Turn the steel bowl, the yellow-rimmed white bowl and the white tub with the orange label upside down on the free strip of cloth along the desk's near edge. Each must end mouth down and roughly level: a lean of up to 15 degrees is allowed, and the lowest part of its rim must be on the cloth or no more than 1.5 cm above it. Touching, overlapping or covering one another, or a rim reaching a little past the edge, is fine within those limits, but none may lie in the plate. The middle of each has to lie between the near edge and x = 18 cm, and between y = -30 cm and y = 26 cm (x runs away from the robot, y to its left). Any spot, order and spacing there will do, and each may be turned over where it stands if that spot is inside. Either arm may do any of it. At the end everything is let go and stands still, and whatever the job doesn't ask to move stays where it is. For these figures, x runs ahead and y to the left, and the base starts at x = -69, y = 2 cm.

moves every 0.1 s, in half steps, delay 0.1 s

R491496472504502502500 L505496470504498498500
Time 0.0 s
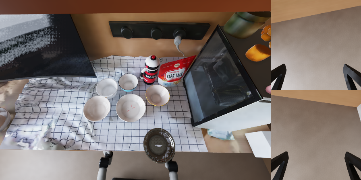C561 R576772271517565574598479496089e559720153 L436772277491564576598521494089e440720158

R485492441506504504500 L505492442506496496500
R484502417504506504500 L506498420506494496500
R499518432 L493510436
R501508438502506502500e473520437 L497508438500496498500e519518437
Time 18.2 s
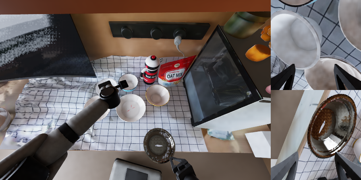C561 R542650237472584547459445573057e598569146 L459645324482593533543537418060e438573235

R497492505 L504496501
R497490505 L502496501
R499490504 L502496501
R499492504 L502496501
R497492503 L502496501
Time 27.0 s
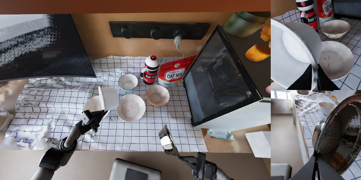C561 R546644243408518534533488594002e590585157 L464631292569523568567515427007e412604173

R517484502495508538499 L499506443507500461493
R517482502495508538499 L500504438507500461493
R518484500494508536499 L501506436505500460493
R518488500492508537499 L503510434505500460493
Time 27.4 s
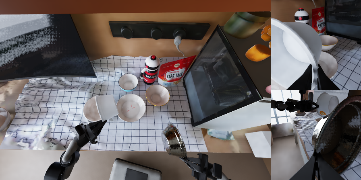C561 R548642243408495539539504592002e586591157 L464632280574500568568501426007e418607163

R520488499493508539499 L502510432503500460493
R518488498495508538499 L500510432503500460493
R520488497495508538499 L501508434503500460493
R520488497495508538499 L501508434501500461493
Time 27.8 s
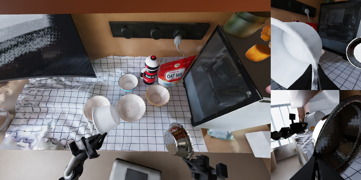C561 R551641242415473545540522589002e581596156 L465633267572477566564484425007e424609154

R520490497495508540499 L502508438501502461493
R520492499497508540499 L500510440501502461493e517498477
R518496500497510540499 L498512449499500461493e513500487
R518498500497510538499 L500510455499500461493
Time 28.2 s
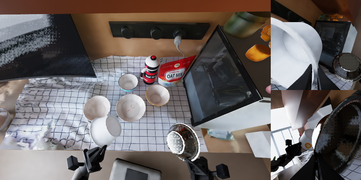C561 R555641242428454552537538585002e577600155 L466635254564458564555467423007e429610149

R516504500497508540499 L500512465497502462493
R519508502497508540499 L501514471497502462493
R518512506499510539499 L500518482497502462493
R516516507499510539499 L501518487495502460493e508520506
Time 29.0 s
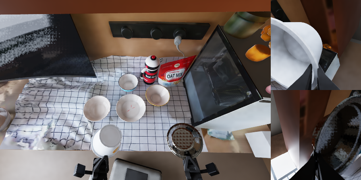C561 R559648244468429563517561577002e559616153 L466641246536433565525440424007e434615148

R516538507500508537499 L503530512493504463493
R514536505499508531499 L502526510495504468493e502528516
R511526504502508524499e460526515 L501518512496504476493e498518519
R511508502505506513499 L502508508499502488493
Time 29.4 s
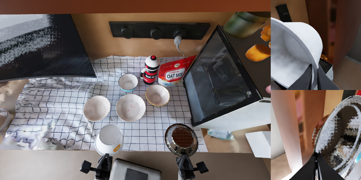C561 R560656246489426566505566575002e551623155 L466646247521430568508432427007e435620150

R510508500504504509499 L497510507498502490493
R512510497503504512499 L499510506497502488493
R514512497503506514499e476514510 L499510506499502486493
R510512500505506513499 L501510506499502486493
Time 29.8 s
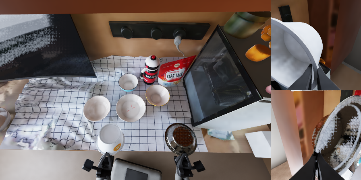C561 R561658247497425566500566575002e547626157 L466648248517429569501430428007e435622151

R510514498503506514499 L501512506497502486493e494514510
R507512496502504510499 L502508508497502488493e492510510
R511502495505504503499 L501504506501502494493
R511498495506502501499 L499502502
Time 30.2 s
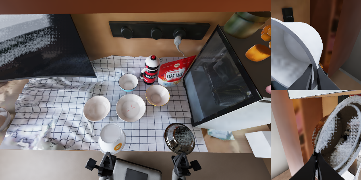C561 R561660248505426567495567575002e544627159 L466650249511430570494429430007e435623152

R511498495
R511494495
R511494495505504497499
R511494493503504497499
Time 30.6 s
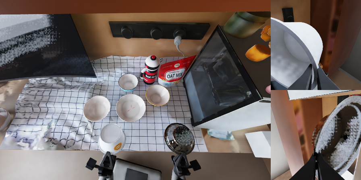C561 R561661248505426567494566575002e544628159 L466650249512429570493429430007e435624152

R511494493503504497499
R511496495
R511496495
R511496495
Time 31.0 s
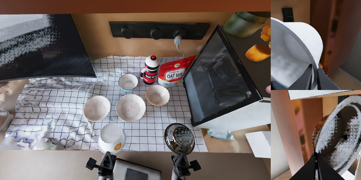C561 R561661247505425566495566575002e543628159 L466650249512429570493429429007e435624152

R512496497
R512496497
R512496497
R512496497
R512496497
R512496497
R512496497
R512496497
R507496496
R503498497
hold
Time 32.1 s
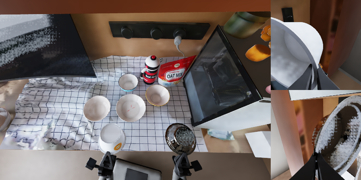C561 R562660247505425566496566575002e543628159 L466650249512429570493429429007e435624152

hold
hold
hold
hold
hold
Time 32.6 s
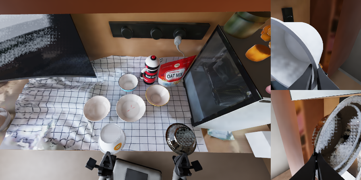C561 R562660247505424565496565576002e543629159 L466650249512429570493429429007e435624152

hold
R500516500 L500514500
R502530500 L500524500
R501542498500500500514 L500534500
R502544500502500500505 L500538500
R501534498502500500513 L500542498497498503514
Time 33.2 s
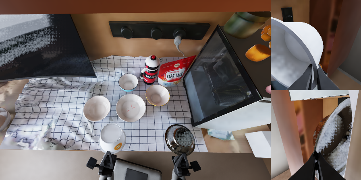C561 R562665247506424565496565576006e543632159 L466652249511428568492431428007e435627152

R501522496500500500508 L500546498
R501514494500500500508 L499542496496498501509
R500514492 L498536492
R501512494 L498532492
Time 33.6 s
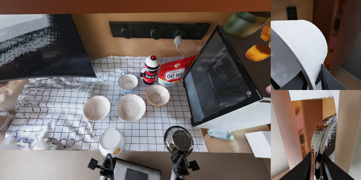C561 R562668246506424565497565576016e543636159 L466659248512429570493429430018e435631152

R501508496 L500534492
R500504498 L499526496
R500504498 L499528496496500501506
R500504498 L499532496494500501506
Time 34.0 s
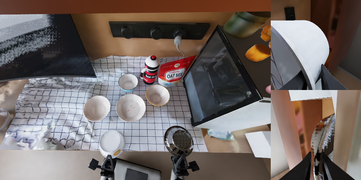C561 R562669246506424565497565576016e543637158 L466662246512428568493431428020e436633154

R500504498 L499530496
L501516498
L502516500
L502518500
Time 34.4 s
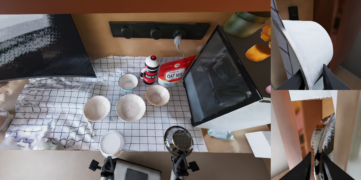C561 R562669246506424565497565576016e543637158 L466666245513429569494430429025e437633155

L502522500
L502520500
L500512502
L501506504
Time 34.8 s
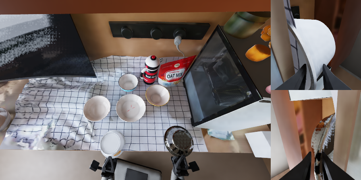C561 R562669246506424565497565576016e543637158 L466669245513430570494429430025e438634156

L501502504
L502504501
L502504501
L502504501
L502504501
L502504501
L502504501
R498522484 L499522488494498499500
R497542470 L498538474485498499500
R501554452493500496500 L494550458480498501500
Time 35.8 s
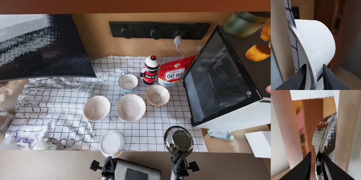C561 R562669244505424564497564577016e543638156 L465669245512430570493429430025e438634155

R507552443486500491500 L488558449477500506500
R510522446484502477500 L485540446475500506500
R508494457484502469500 L481518445474500504500
R495472479491502463500 L487510462482500502500
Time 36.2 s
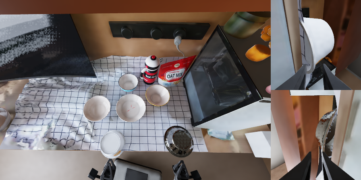C561 R563675234498429570503570572016e543641146 L463676235512440579494420440025e434634146

R486464493497500460500 L493514481491500504500
R480458503502500458505 L498510500e481500515
R484454504502500458505 L499506504e478500520
R486458503502500458505 L502504501
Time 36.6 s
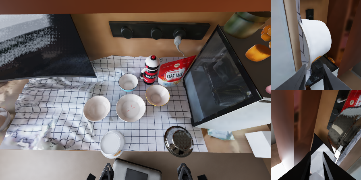C561 R560666233478432570523567571019e543639136 L462677232512445583496417445025e431632142

R484460502501500459500 L500504498
R484458504503500460500 L501506498
R486456503503500460500 L501506498e485500514
R484458504502500458505e532480470 L501506498e481500517
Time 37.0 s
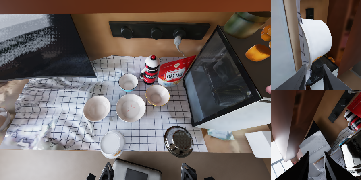C561 R556657234459440568539556573023e545637129 L462676232512445583496417445025e429632144

R484458504502500458505e536478469 L500504500
R483462508501498459505 L498504500
R487462513501498459500 L500504498
R487466522501498459500 L500504498
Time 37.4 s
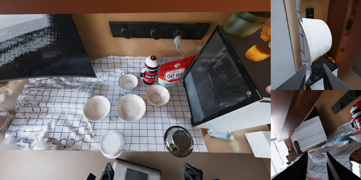C561 R553648235442453567553542574028e551633125 L462677232513445583495417445025e427631145

R486470528503498460500 L500504498e487500513
R486474538503498460500 L500504498e485500516
R491474547504498458500 L500504500
R491474560504496458506 L498506500
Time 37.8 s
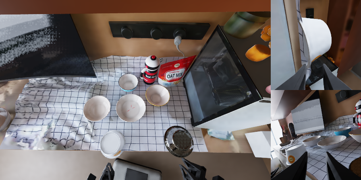C561 R549644240430472566560526575029e557631125 L462676232512445583495417445025e426631147

R491480566504496458506 L498506499
R489486575503496460506 L500506498
R483488578501496463500 L500506498
R483494551501496477500 L500506498e489500513
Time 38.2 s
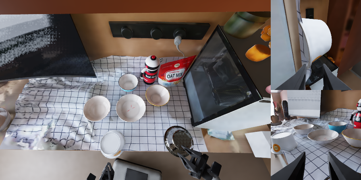C561 R549641253424493564564506577035e565630133 L462676232513445583495417445025e425631147

R488494552501496479500 L500506500e489500515
R482502564500496473500
R487498557501496477500
R493492559502498475500 L498504499
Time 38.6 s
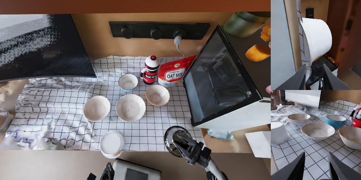C561 R546640263422507562562494578036e571629143 L462676232512445582495417445025e424631149

R487508567498498467500 L497506497
R485504551499496478500 L500504498
R490492554500496475506 L500504498
R488504562498496467506 L500504498
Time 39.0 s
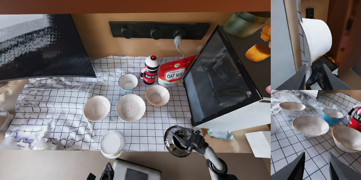C561 R545640274424522561558482579037e576626154 L462677232513445582496417445025e424631149

R481506568499496461506 L500504498
R486494569501496461500 L500504498
R481498560499496461500 L500504498e494500510
R480500556499496461500 Le494500510
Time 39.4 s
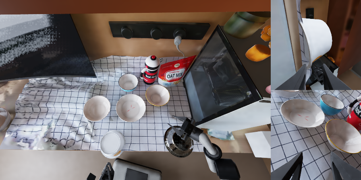C561 R543642285432544558550469581044e580621166 L462677232513445583496417445025e424631149

R481502550499496461505
R480502546499496461505
R479504540497496462505
R477504534497496462500
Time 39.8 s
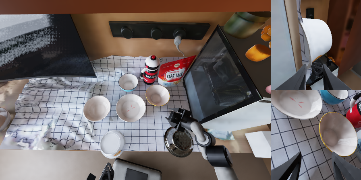C561 R541643295446562557538458582048e582615177 L462677232513445583496416445025e423631150

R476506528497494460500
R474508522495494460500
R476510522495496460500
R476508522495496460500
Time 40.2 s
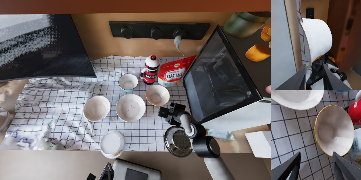C561 R539644300466576555524451584050e581608187 L462677232513445583496416445025e423631150

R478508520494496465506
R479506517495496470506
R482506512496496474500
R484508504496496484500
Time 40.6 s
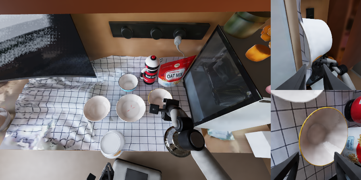C561 R537645304484583553512449585055e578603195 L462677232513445583496416445025e423631150

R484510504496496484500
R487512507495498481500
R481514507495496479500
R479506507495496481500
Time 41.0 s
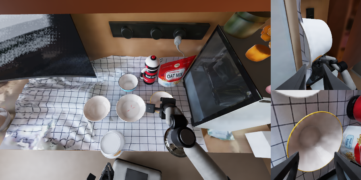C561 R536646306494586552505449586055e575600199 L462677232513445583496416445025e423631150

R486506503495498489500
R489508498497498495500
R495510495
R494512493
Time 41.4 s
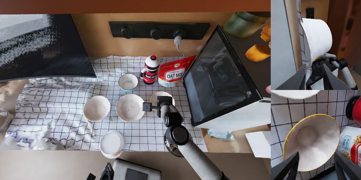C561 R535645307499586551502449586055e573599202 L462677232513445583496416445025e423631150

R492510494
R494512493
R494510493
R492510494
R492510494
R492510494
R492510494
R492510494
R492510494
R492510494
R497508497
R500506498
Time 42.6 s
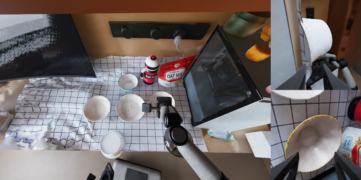C561 R534646307500586550501450586055e573598202 L462677232513445583496416445025e423631150

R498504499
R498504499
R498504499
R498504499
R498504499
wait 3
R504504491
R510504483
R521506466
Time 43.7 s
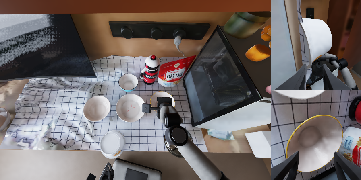C561 R535646306500587550500450587055e574598202 L462677232513445583496416445025e423631150

R527508457
R528520452
R527524457
R517532477
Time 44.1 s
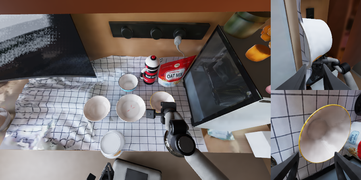C561 R539647299501587550500450587055e579598196 L462677232513445583496416445025e423631150

R509542494
R499552506
R497554513
R495546515
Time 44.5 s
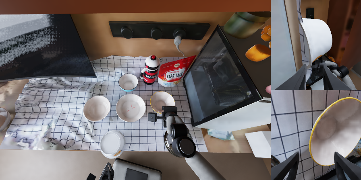C561 R542655297501587549500451587055e579600194 L462677232513445583496416445025e423631150

R496538517
R499526515
R501516512
R503502512505500503460
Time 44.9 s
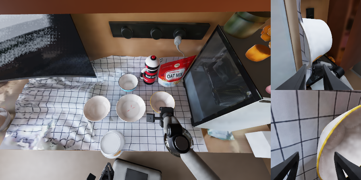C561 R540663298500588548500452588055e576604195 L462677232513445583496416445025e423631150

R505496511505500503460
R507494511505502503460
R509494510504502501479
R508496506
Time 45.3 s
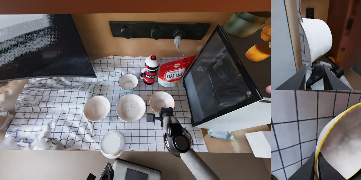C561 R540663299500587549499451587005e576604195 L462677232513445583496416445025e423631150

R508498506
R506498507
R505486503
R506476501
R504446493
R502418489
